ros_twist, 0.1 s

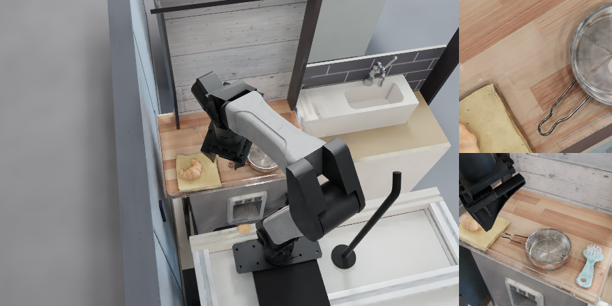R 199 84 103, 24 -10 -96, -51 -86 -4, 52. Camera -252 167 903, 51 -11 -85, -19 -98 1

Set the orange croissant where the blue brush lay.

twist: {linear: {x: -0.019, y: 0.060, z: 0.012}, angular: {x: 0.01, y: 0.05, z: -0.16}}
gripper: {position: 0.051}
